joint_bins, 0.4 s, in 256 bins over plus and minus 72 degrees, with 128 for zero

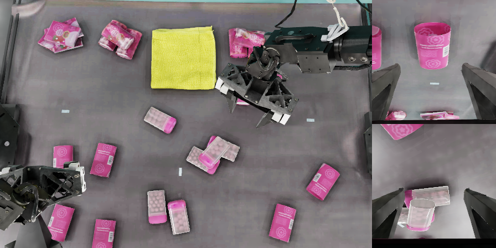R joints -20 11 25 21 55 88, 65 -115 68, -27 11 -96, -50 -87 4, 57. L joints -34 -7 45 18 68 41, -60 269 64, 39 5 -92, -9 100 1, 60. Camera -169 6 806, 28 1 -96, 2 -100 0

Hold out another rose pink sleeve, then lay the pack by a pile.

140 130 123 123 124 158 232 128 128 128 128 128 128 243
